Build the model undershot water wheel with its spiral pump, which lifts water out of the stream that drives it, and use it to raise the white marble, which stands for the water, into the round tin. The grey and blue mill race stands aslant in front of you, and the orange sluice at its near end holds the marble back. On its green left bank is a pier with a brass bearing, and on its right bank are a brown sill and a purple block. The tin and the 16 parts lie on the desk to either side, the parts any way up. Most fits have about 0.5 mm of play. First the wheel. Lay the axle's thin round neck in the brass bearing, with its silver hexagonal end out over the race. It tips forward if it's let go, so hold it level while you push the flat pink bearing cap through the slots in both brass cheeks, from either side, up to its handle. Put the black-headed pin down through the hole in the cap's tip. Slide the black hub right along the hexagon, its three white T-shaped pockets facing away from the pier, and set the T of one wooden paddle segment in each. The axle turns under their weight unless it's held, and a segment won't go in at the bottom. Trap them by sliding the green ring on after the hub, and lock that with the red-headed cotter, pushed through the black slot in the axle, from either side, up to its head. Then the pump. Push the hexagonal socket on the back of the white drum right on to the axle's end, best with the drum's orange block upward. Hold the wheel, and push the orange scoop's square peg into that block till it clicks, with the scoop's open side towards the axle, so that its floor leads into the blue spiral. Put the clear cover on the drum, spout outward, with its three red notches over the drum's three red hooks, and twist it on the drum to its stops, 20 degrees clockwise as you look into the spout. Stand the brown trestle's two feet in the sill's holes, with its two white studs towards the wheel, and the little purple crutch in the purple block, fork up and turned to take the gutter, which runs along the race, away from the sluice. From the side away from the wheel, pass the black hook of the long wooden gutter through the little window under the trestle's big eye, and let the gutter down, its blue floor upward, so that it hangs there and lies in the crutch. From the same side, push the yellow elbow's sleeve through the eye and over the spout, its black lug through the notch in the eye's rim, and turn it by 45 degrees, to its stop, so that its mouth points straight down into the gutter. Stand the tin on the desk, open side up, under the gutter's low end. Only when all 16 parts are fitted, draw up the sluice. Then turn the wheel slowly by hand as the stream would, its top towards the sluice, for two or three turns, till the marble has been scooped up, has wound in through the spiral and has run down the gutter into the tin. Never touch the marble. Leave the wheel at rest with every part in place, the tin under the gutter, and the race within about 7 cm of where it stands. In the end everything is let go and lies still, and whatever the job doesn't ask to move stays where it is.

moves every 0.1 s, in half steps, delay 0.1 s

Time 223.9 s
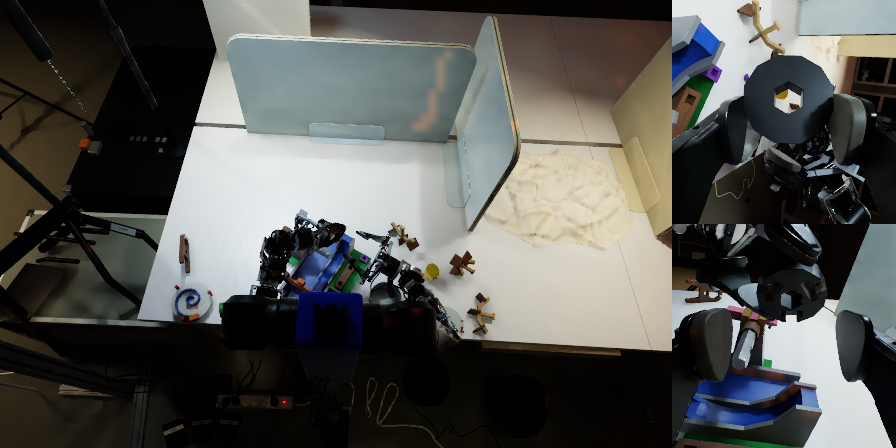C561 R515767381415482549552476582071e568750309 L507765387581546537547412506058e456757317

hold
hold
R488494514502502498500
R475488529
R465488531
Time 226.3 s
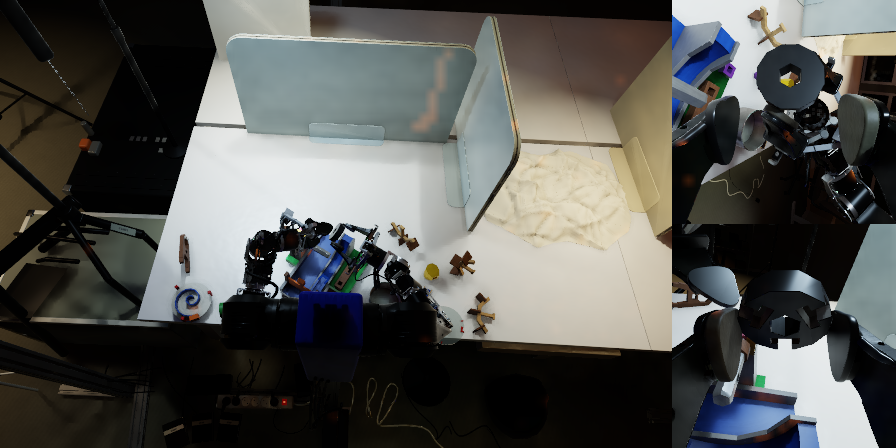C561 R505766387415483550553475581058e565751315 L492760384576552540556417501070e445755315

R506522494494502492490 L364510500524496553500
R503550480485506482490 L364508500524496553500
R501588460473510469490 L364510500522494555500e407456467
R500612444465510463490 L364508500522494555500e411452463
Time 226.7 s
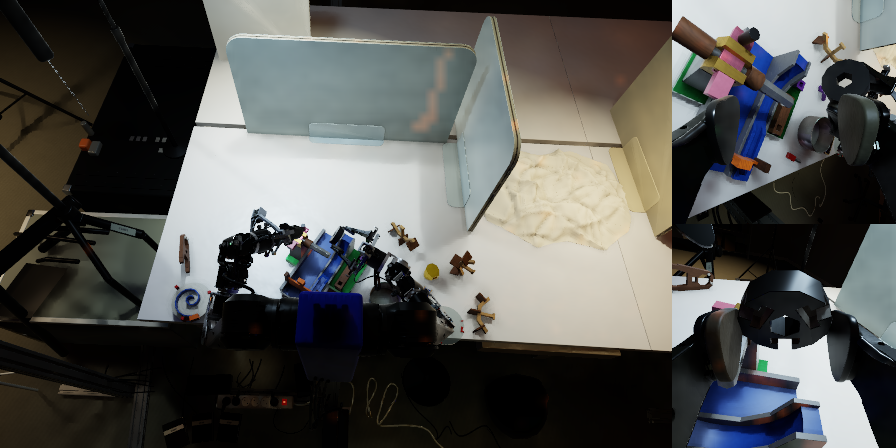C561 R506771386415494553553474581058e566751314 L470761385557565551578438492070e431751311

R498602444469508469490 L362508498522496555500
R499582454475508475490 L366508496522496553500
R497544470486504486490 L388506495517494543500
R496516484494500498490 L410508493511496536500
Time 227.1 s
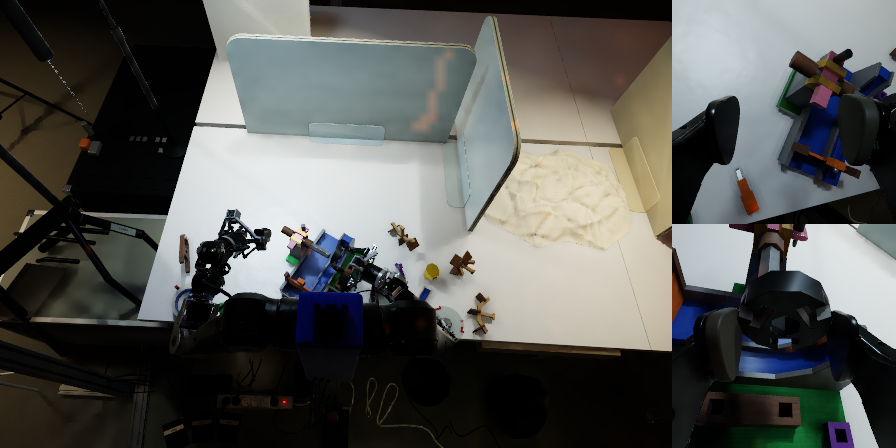C561 R507789378421524557553478582058e566752307 L443762386528570565596474487070e418743304

R494502492 L450506494505498520500
R496502494 L478504497500498508500
R496504494 L492502498
R496504494 L494502500
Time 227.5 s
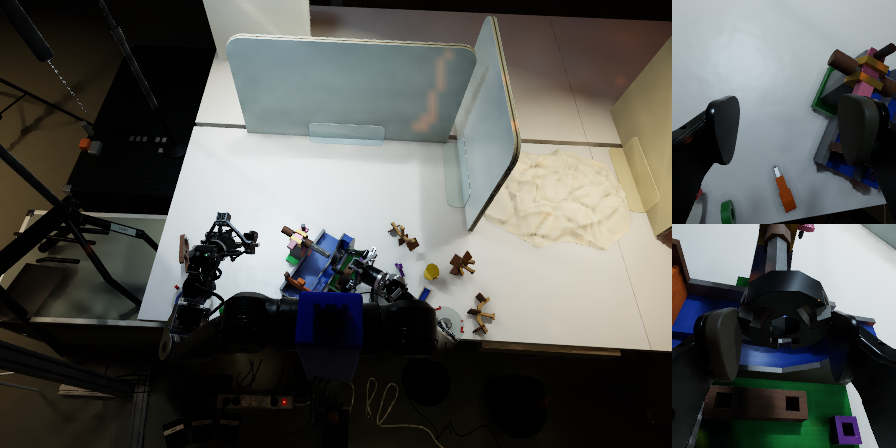C561 R506789378421523557552478582058e566752306 L438762385522571567597482487070e415740300

L494502500
L494500500
L494500498
L496500500
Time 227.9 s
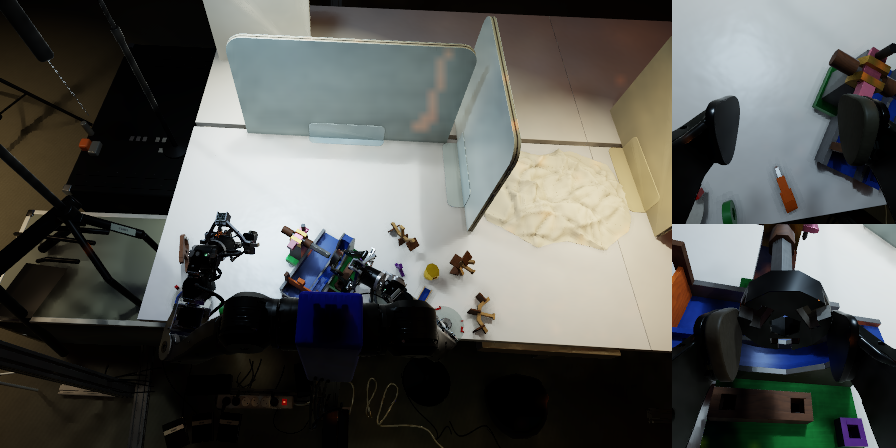C561 R506789377421523556552479582058e566752306 L437762385522571567598482487070e415740300

hold
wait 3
R494502502494500502490
R486504506488500506490
R488506504490500504490
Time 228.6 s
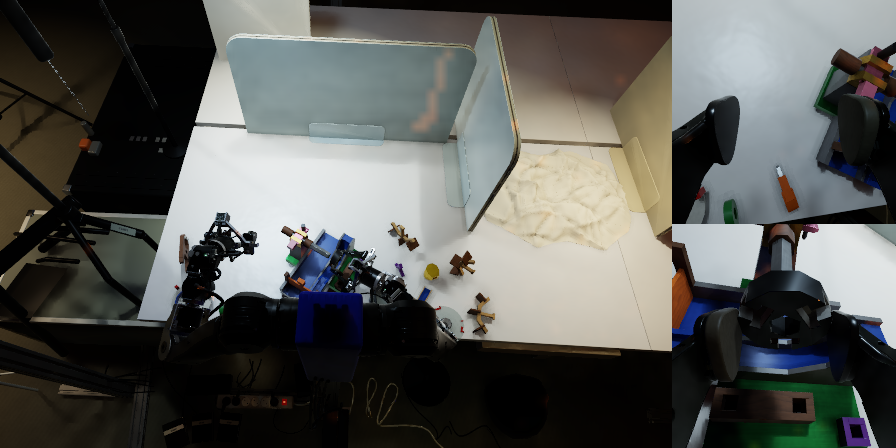C561 R505790377420524555553483583058e566752306 L437763385521571567598482487070e415740300

R492500506
R498498504
R498498504
R498498504
R498498504
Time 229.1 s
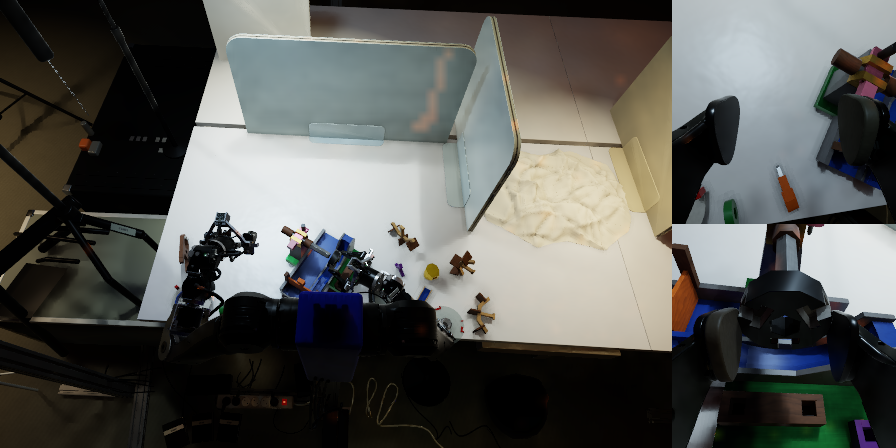C561 R504790377420524555553485583058e565752307 L437763385521571567598482487070e415740300

R500498502
R500498502
hold
R496498504
R492496508502500502490
R488496508
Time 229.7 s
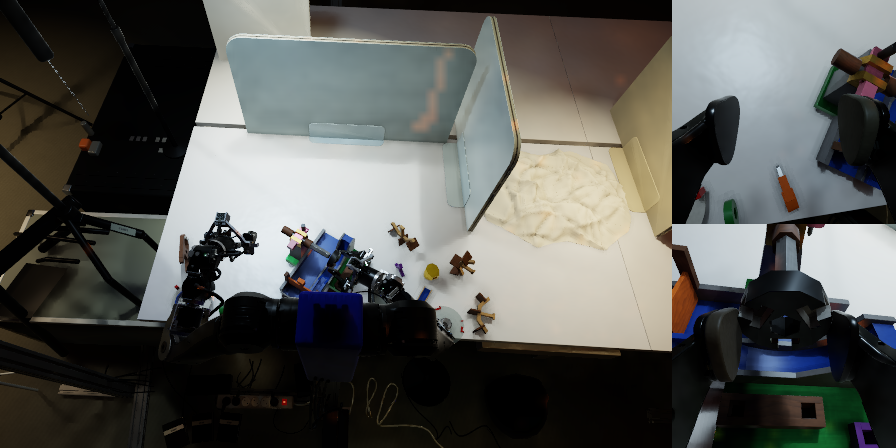C561 R503790378420524555553485583058e565752308 L437763385521571567598482487070e415740300

R488496508
R488498508
R488500508
R492500504
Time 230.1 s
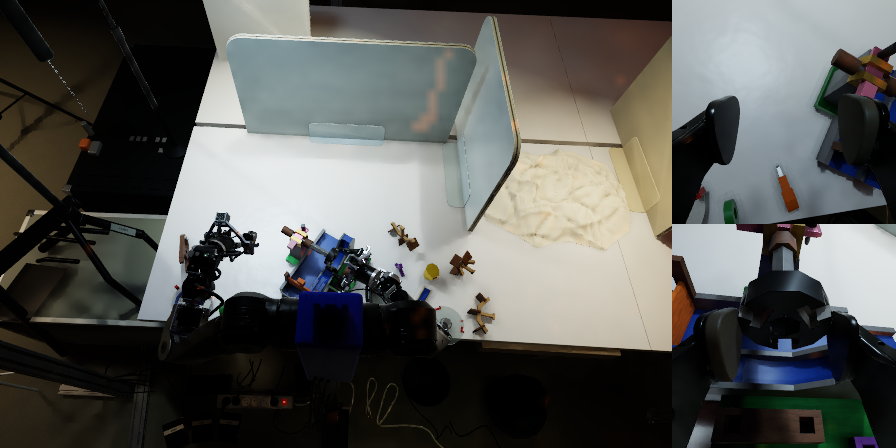C561 R502789379420523555553485583058e563753309 L437763385521571567598482487070e415740300

R494500502
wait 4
R494500502
R486500506
R480500511
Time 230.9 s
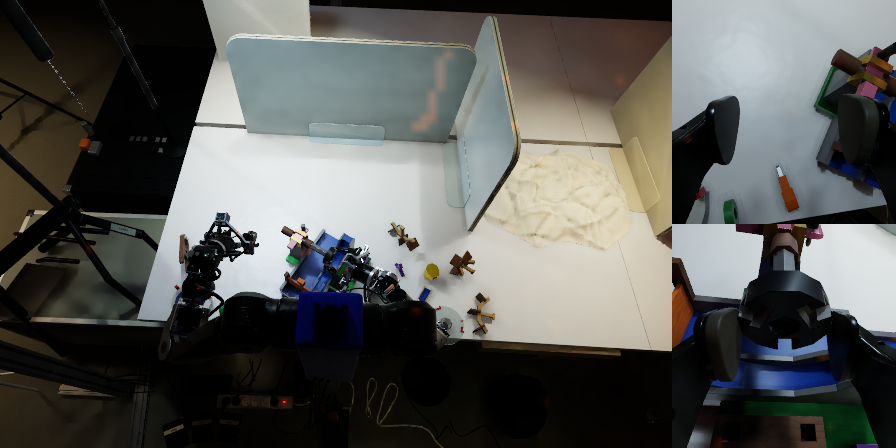C561 R500790380420523555553485583058e562753310 L437763385521571567598482487070e415740300

R478500513
R480498513
R480498513
R480500513
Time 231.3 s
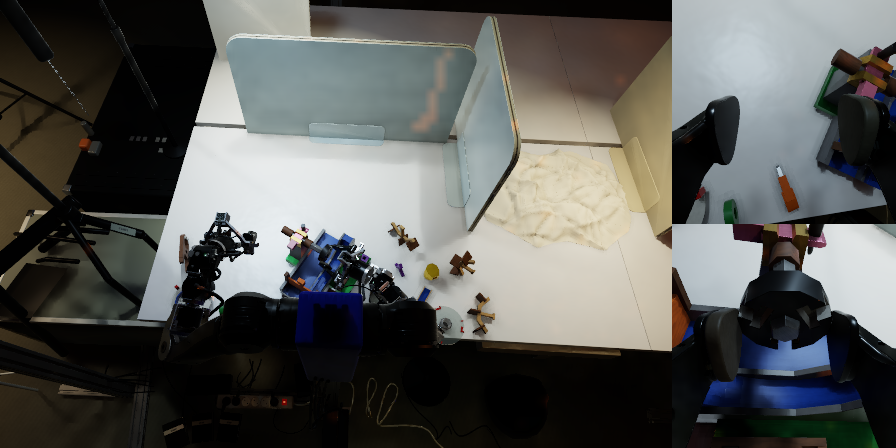C561 R496789383420523555553485583058e559754312 L437763385521571567598482487070e415740300

R480500513
R486500508
R494498504
hold
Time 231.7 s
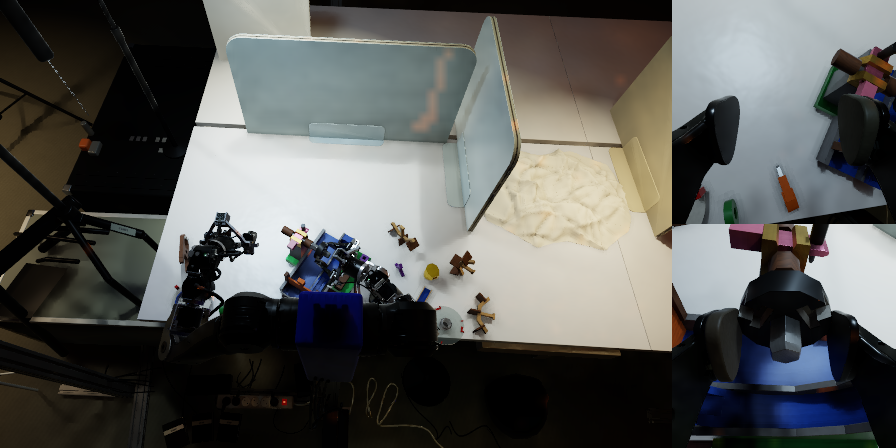C561 R494789384420523555553485583058e557754314 L437763385521571567598482487070e415740300

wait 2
R494500504
R486502508
R480500513
R478500513
R478500513
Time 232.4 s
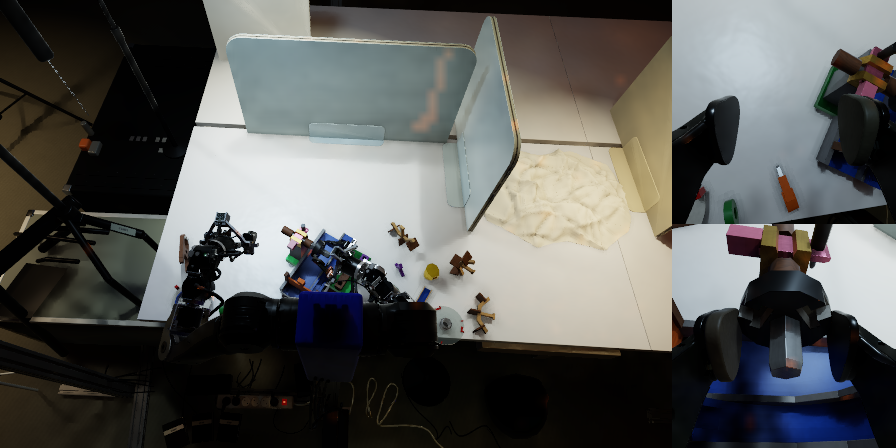C561 R491789386420523555553485583058e554754316 L437763385521571567598482487070e415740300

R478498513
R482492511500498502490
R486486506
R492488504
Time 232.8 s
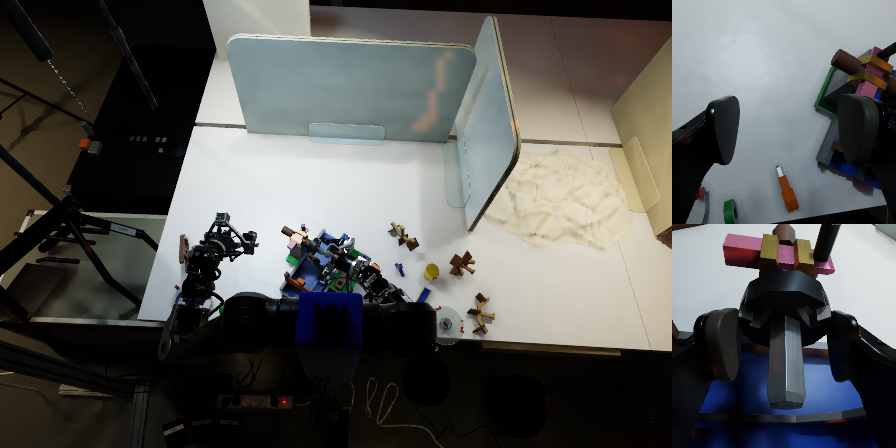C561 R488789388420523555553485584058e552754318 L437763385521571567598482487070e415740300

R496492502
R496492502
R496492502
R496492502
R496492502
R496492502
R496492502
R496492502
R496494502
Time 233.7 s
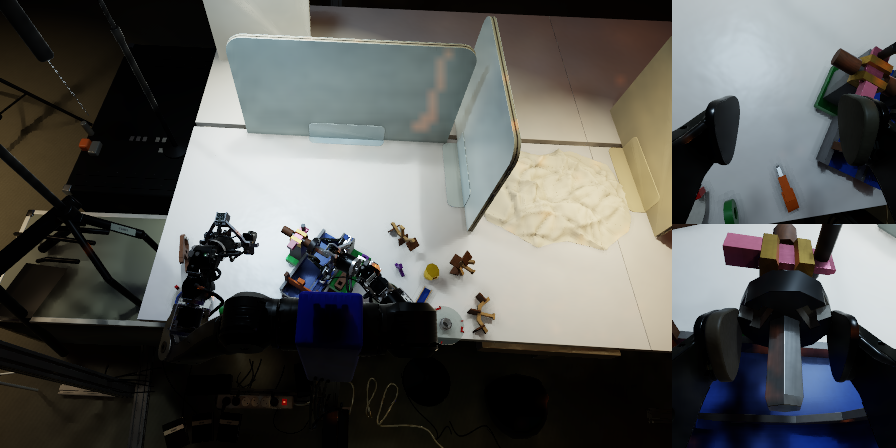C561 R488789388420524555553485584058e552754318 L437763385521571567598482487070e415740300

R496494502
R496494502
R496494502
R496494502
R496494502
R496494502
R500498500
R504500500500500500490
R504500500500500500514
R504500500500500500510
R504504500500500498507
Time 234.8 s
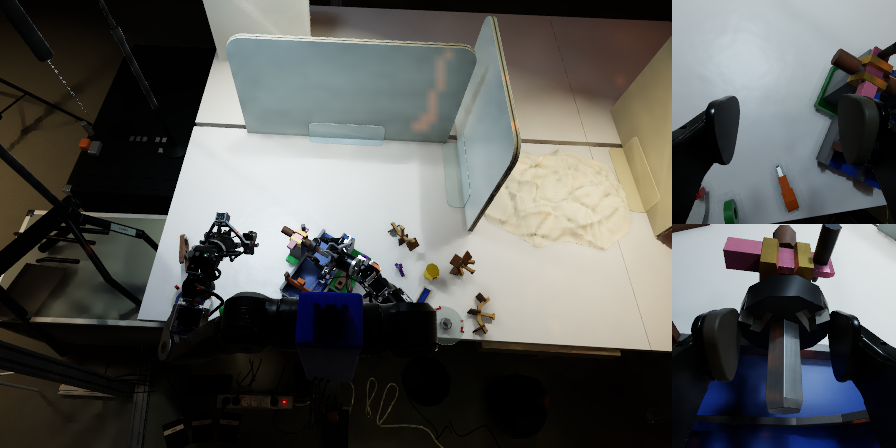C561 R487787388419521555553485584068e552754318 L437763385521571567598482487070e415740300

R508516496496502496500
R510518496496502494500
R508516496
R525506483
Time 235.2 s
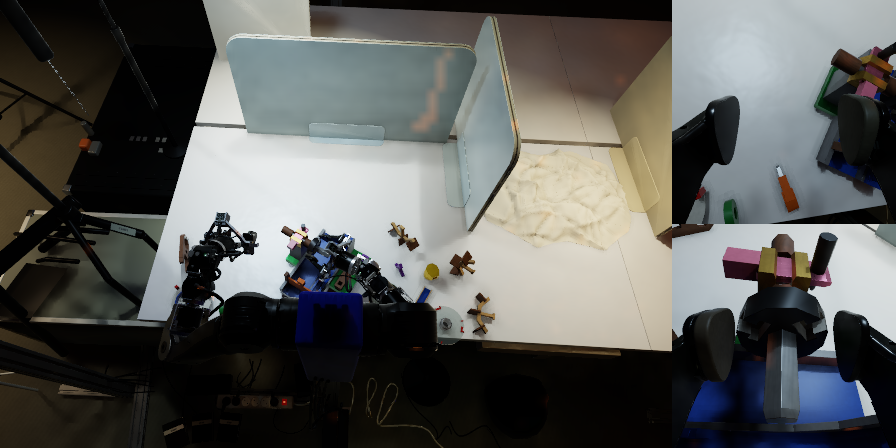C561 R487787389419522555553485584068e553754318 L437763385521571567598482487070e415740300

R543496473
R577502458498494490460
R598512449495488482460
R616520448495484474464
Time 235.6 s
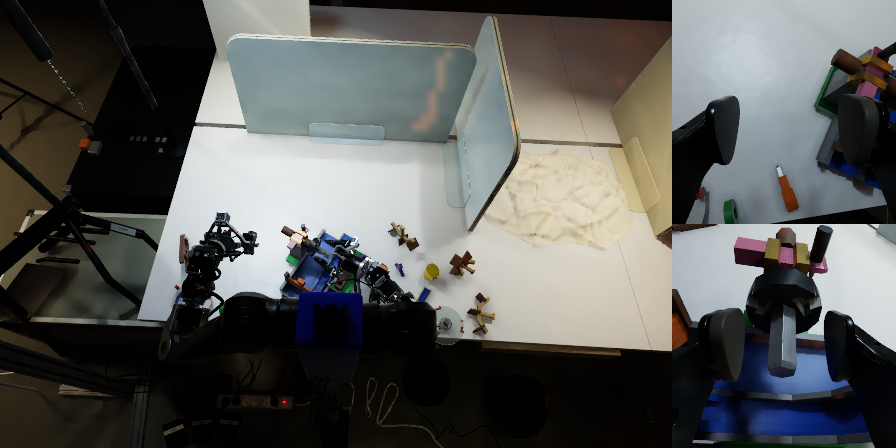C561 R498787382418526551548483586035e562752313 L437763385521571567598482487070e415740300

R620522448493482470483
R622520448495480468494e602438493
R620520448495480468500e598430499
R622524446493476466500
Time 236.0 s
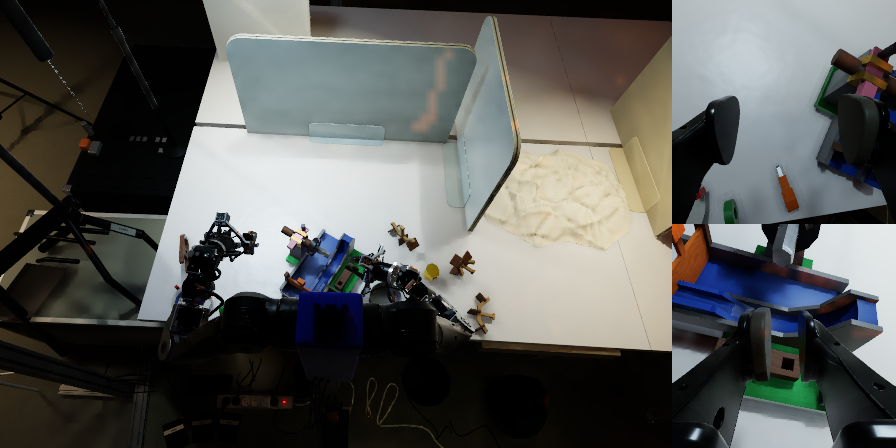C561 R517790373418541541536480591018e577745310 L437763385521571567598482487070e415740300

R621514454495478468500
R621514454497480468500
R621516450495480470500
R621518450493480470500e548432507
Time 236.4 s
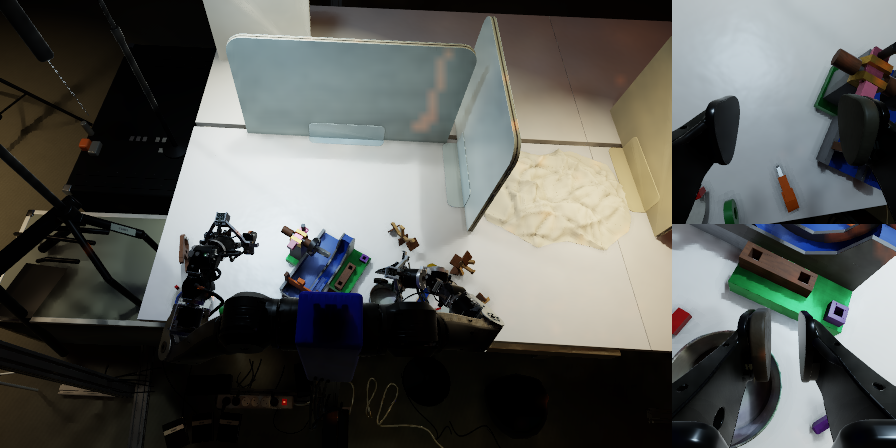C561 R538793363422557527516477596018e590733309 L437763385521571567598482487070e415740300

R623518452493480468500e542434509
R627516454495478466500
R625512458497480468500
R623514458497482468500
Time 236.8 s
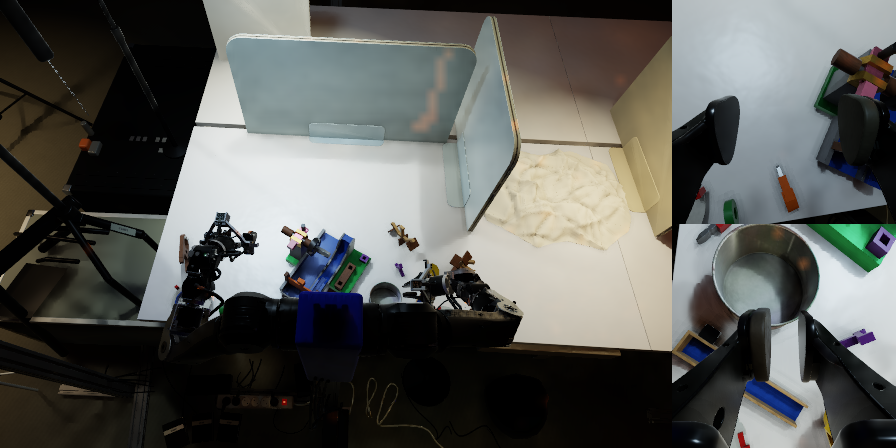C561 R562797352433573511494480598018e597722309 L437763385521571567598482487070e415740300

R621514456495482470500
R621514454495482470500
R621512454495482470500
R621512452495480470500
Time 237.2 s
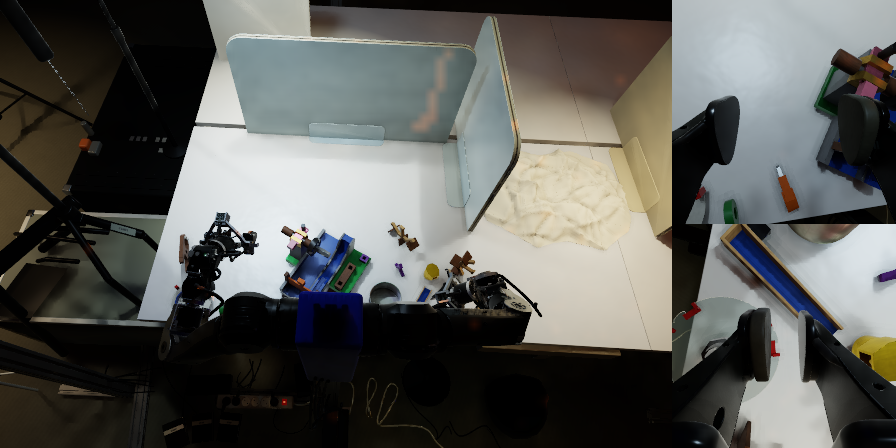C561 R584800343447585500477486596018e600717309 L437763385521571567598482487070e415740300

R621512452495480470500
R619512454495482470500
R617512454495482470500
R597510461497484474500
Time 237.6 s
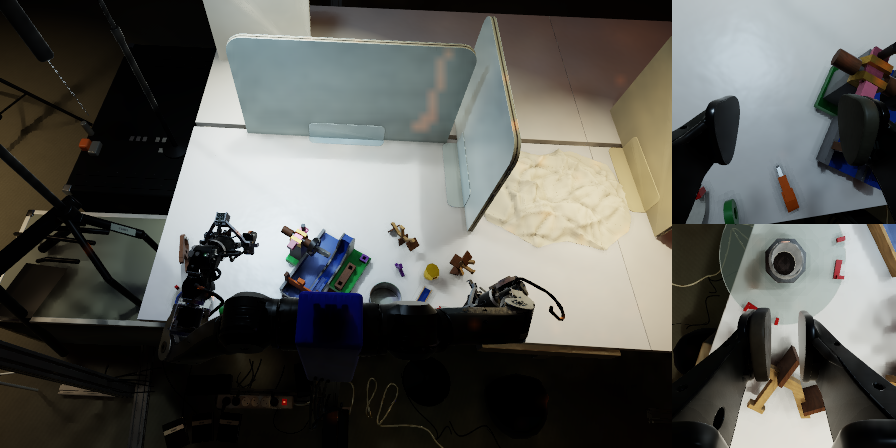C561 R607803334466594491461495592018e600716310 L437763385521571567598482487070e415740300

R573510470497488482500
R536506485498494492500e492518498
R514504494e496512494
R496504504
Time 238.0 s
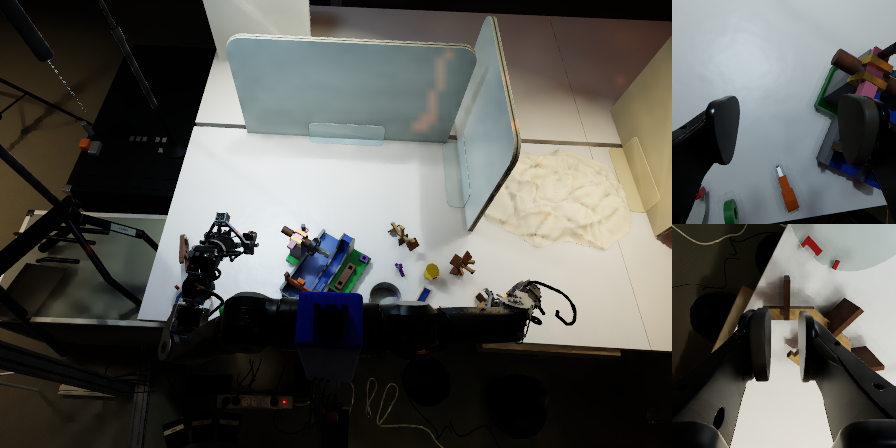C561 R617803331474596489455498589018e599718310 L437763385521571567598482487070e415740300

R498504494
R500502496
hold
hold
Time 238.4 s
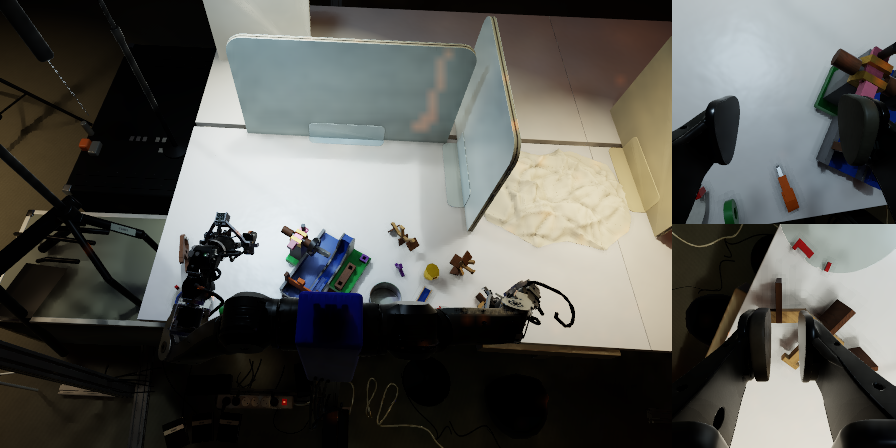C561 R616804331474596489456498590018e599719310 L437763385521571567598482487070e415740300

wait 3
R498518494500500498500
R494536490500500496500
R490542490
R488536492
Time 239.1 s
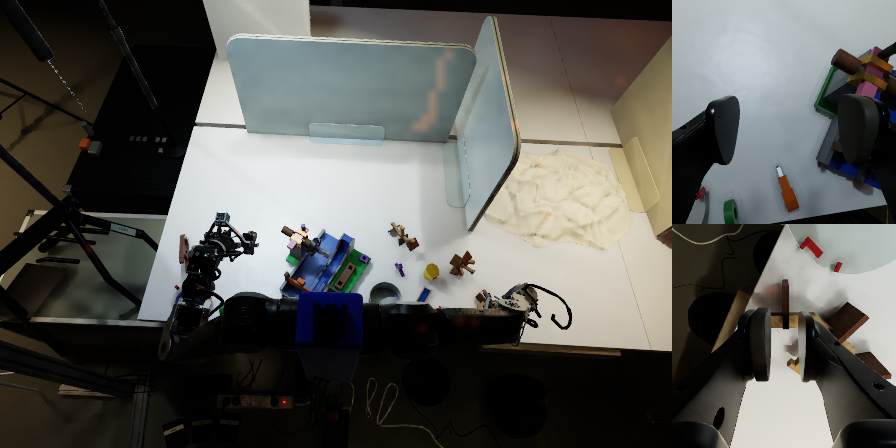C561 R616808329476596489456499590018e597722311 L437763385521571567598482487070e415740300

R492530496
R492526496
R492516500500500500481
R494506504500498500481
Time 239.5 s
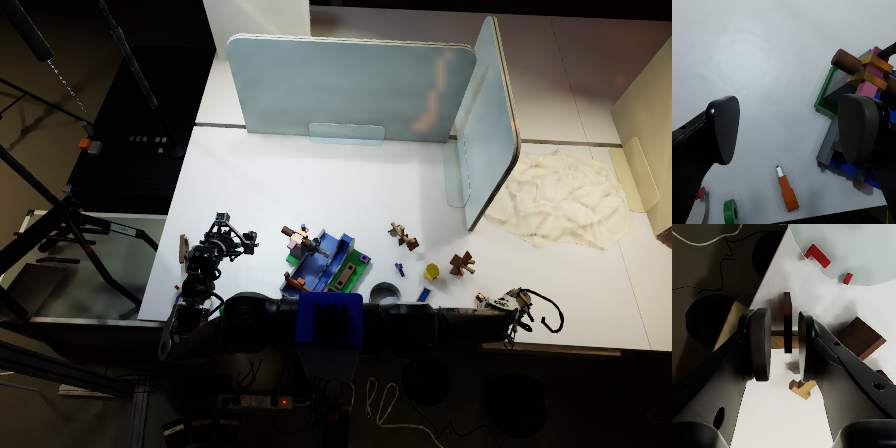C561 R615813329476596489456499590007e594726313 L437763385521571567598482487070e415740300

R498500504500498500493
hold
R500500502500498500495
R500500500500498500495
hold
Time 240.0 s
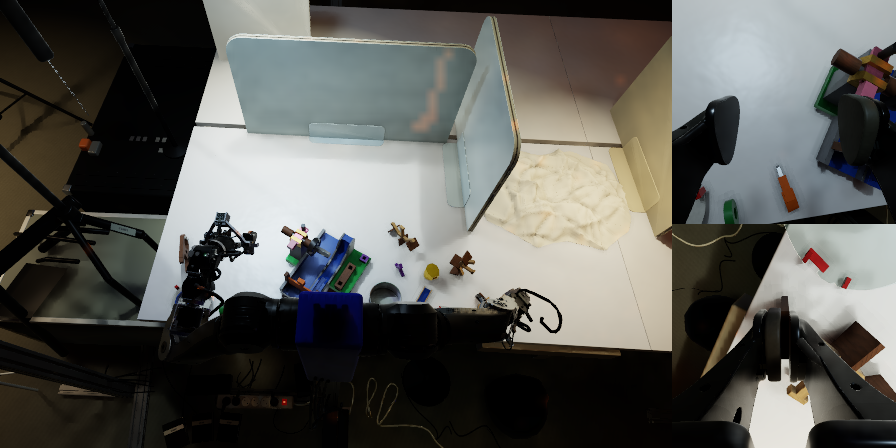C561 R614813329476596489456499590005e594726313 L437763385521571567598482487070e415740300

hold
R498476500
R496452502500502502495
R471438517500510514495
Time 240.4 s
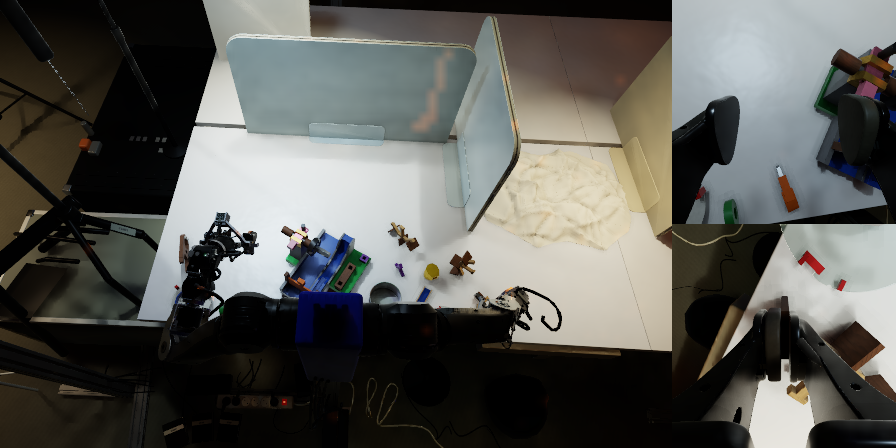C561 R612810329474596488455499589005e596723311 L437763385521571567598482487070e415740300

R453438529501516522495
R417448547501520534495
R404456557501522540495
R400458565503524542495
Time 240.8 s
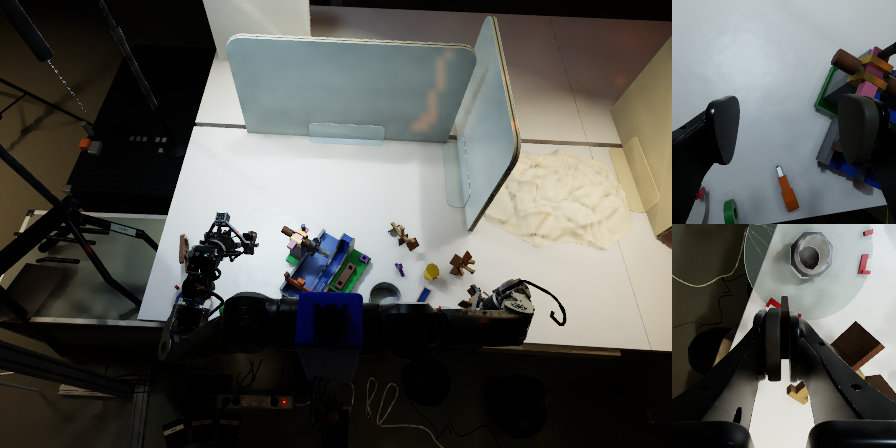C561 R601802333458590489466496594005e600718309 L437763385521571567598482487070e415740300

R398460567505524542495
R392460565503522544495
R392460563503522544495
R394458565503524542495
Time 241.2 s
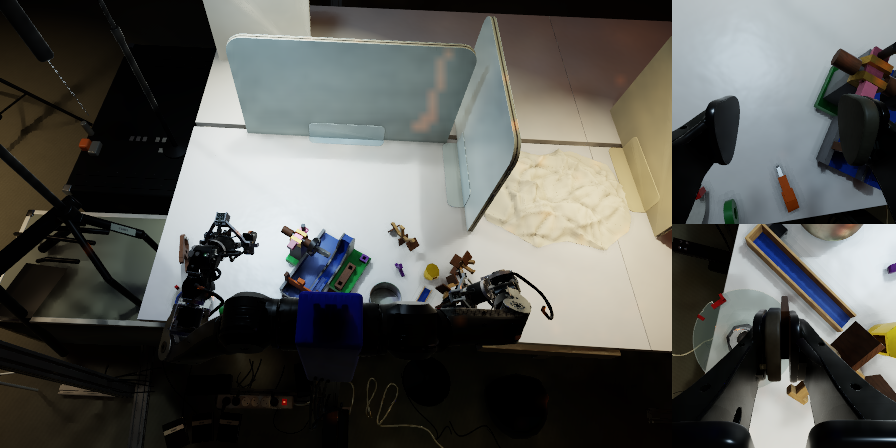C561 R582795344434575498485490598005e599719310 L437763385521571567598482487070e415740300

R394458563503524542495
R394460557501522542495
R394462553499522544495
R394462553501522544495e482526515
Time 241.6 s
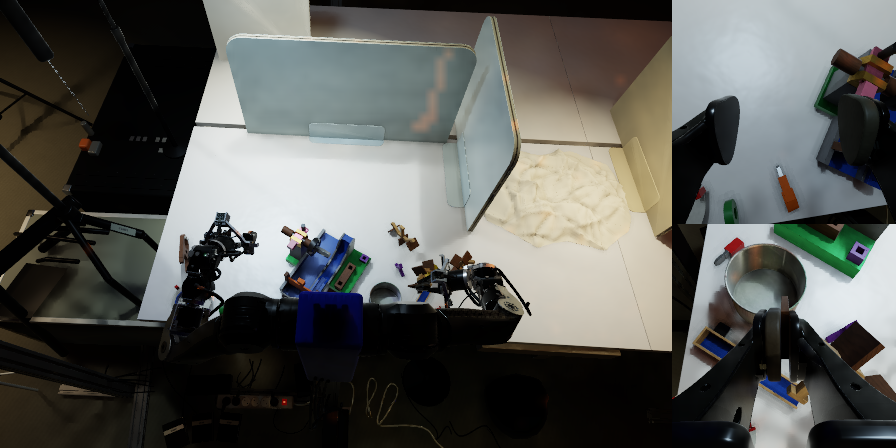C561 R562786356416554511505488599005e596723311 L437763385521571567598482487070e415740300

R394462553501522544495e481526517
R395466547499520540495
R394458557501522542495
R392456557501522544495
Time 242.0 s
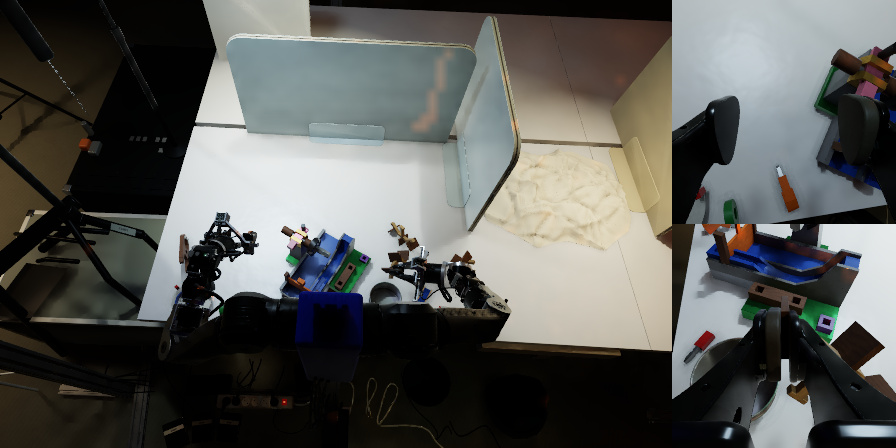C561 R540778369407525528527493596005e590731314 L437763385521571567598482487070e415740300

R394460551499522544495e459542521
R394458551499524544495e455540525
R393464547499520542495
R392454555501522544495
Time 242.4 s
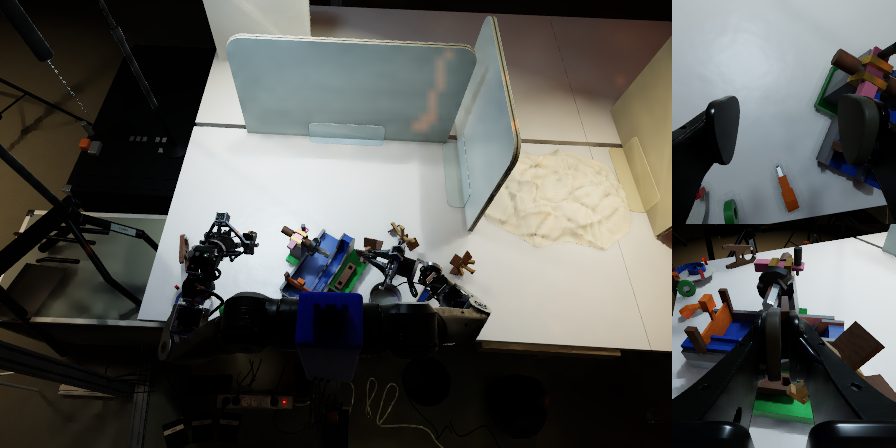C561 R520772378409500542542506590005e581739317 L437763385521571567598482487070e415740300

R394456557501522544495
R404464553501522542495
R409474547499522538495
R439500524499514524495e435524520
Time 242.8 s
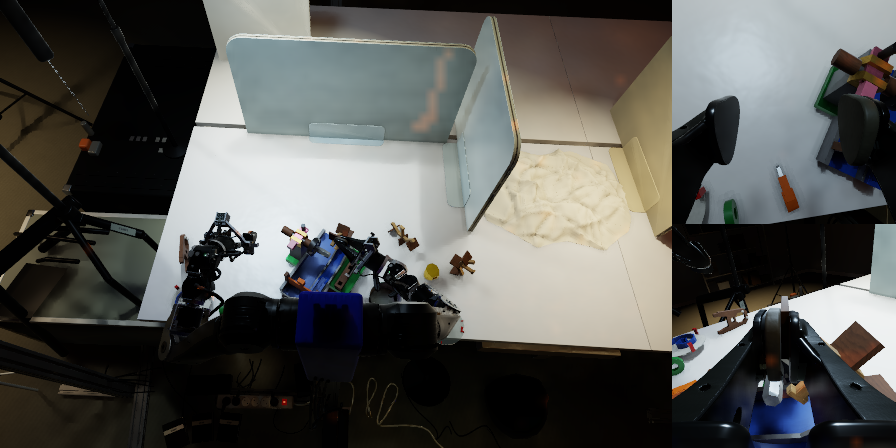C561 R501766387419478554551518584005e567747321 L437763385521571567598482487070e415740300

R466522503500506512495e457512517
R490526498
R500510504
R502494506
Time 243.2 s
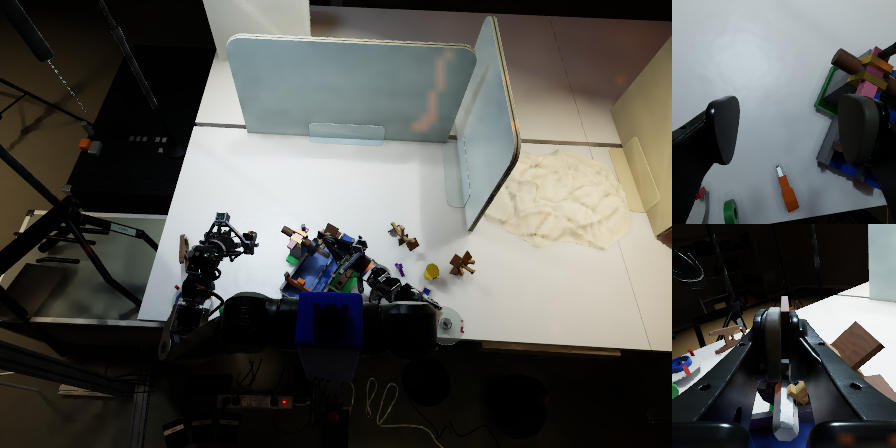C561 R496769387422474556552521582005e560750323 L437763385521571567598482487070e415740300

R504496506
R504496506
R504496506
R502498504
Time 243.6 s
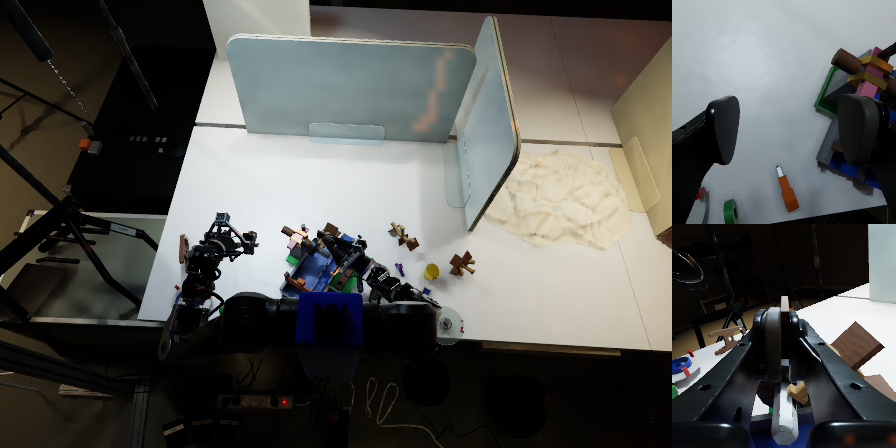C561 R496769387422473556552521583005e560750323 L437763385521571567598482487070e415740300

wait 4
R492496498504502496495
R482494497508502494495
R484494492506500496495
R492498494
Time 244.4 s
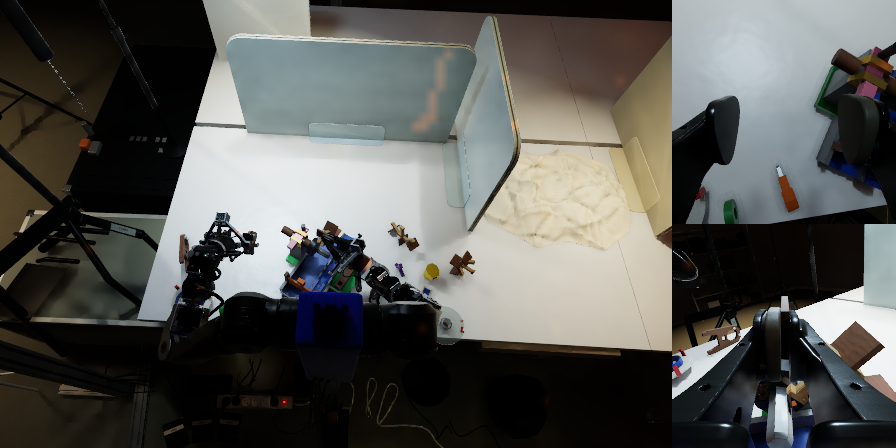C561 R495768388422474557555516582005e560750323 L437763385521571567598482487070e415740300

R496500496
R498502496
R498502496
R498502496
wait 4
R504502496
R510504492
R508506492
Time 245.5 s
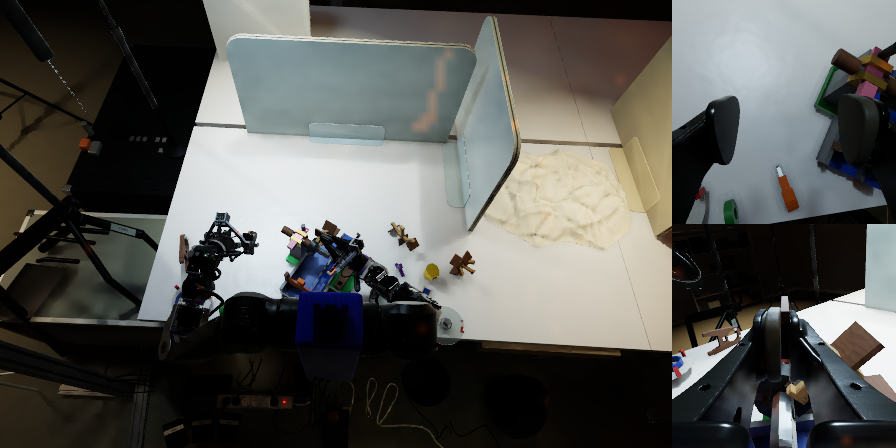C561 R494768388422473556554516582005e560750323 L437763385521571567598482487070e415740300

R508506496
R498502502
R490500508
R492500506
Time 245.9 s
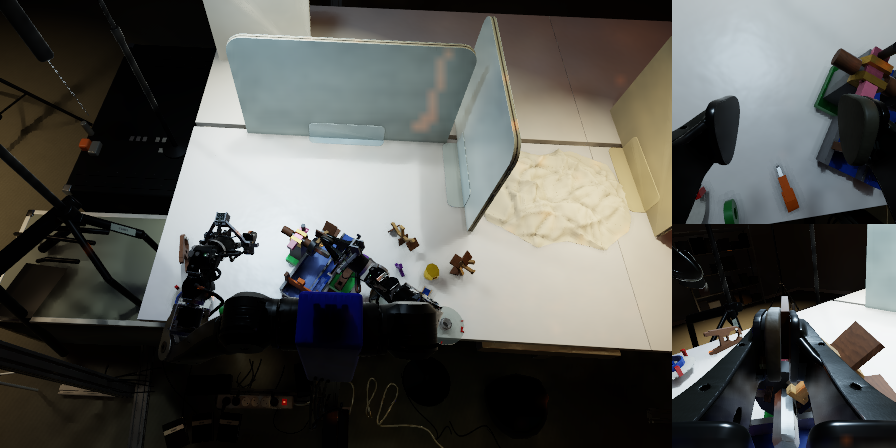C561 R494768387422473556554516582005e560750323 L437763385521571567598482487070e415740300

R494502504
hold
hold
hold
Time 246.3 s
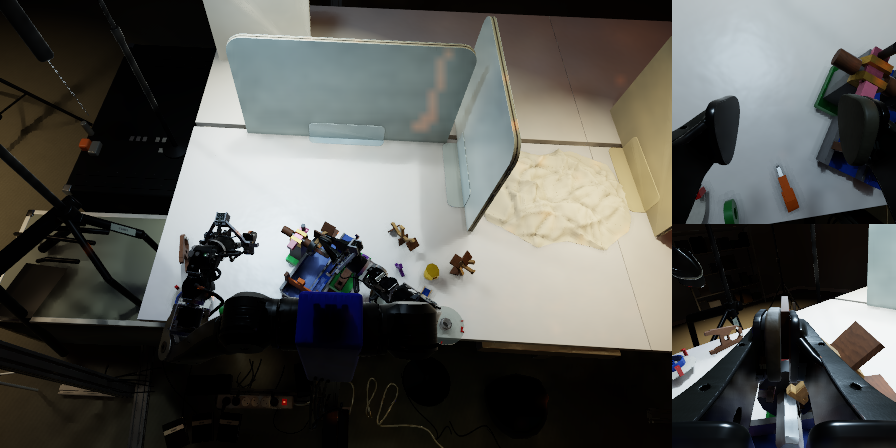C561 R494769387422474557554516582005e559750323 L437763385521571567598482487070e415740300

hold
hold
hold
hold
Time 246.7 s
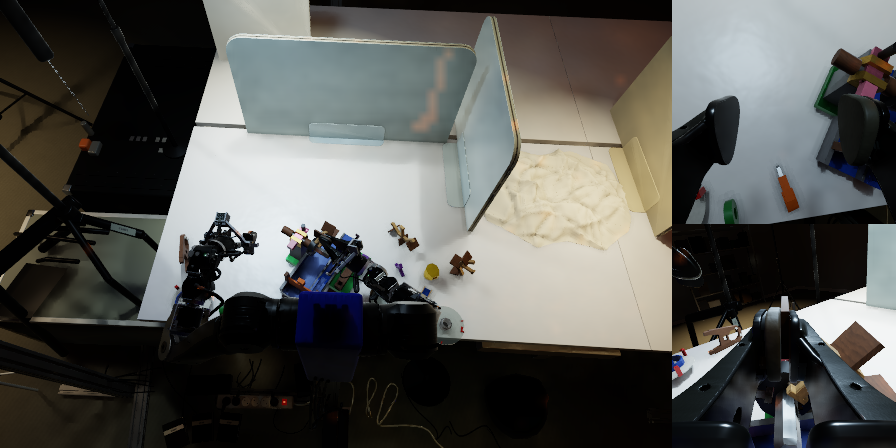C561 R494768388422474557554516582005e559750323 L437763385521571567598482487070e415740300

hold
R496500502
R492498504500498500495
R488498506
R488498508
R492500504
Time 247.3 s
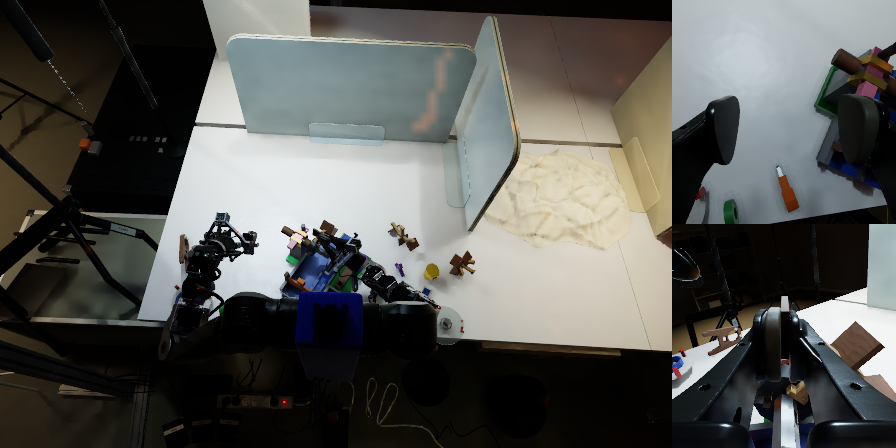C561 R492768389422473556554516582005e558750324 L437763385521571567598482487070e415740300

hold
hold
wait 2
R496500502
R494500504
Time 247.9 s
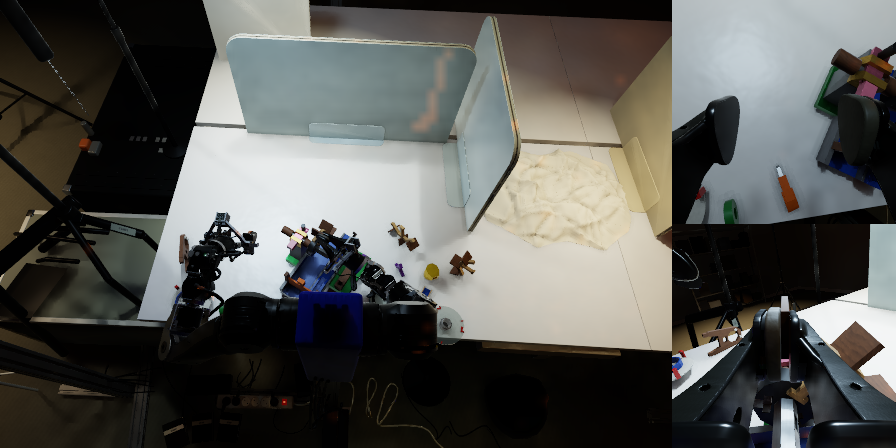C561 R492768389422473556554516583005e557750325 L437763385521571567598482487070e415740300

R496500504
hold
hold
hold
